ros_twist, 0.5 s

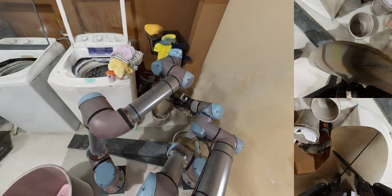R 417 -170 811, 72 51 -47, -57 82 0, 29. L 437 -154 838, -12 -8 -99, 57 -82 0, 10. Camera -122 58 1420, 68 -4 -73, -5 -100 1

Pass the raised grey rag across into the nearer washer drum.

right_twist: {linear: {x: -0.030, y: -0.093, z: -0.046}, angular: {x: -0.17, y: 0.29, z: -0.08}}
right_gripper: {position: 0.030}
left_twist: {linear: {x: -0.011, y: 0.040, z: 0.029}, angular: {x: -0.02, y: -0.05, z: -0.02}}
left_gripper: {position: 0.000}
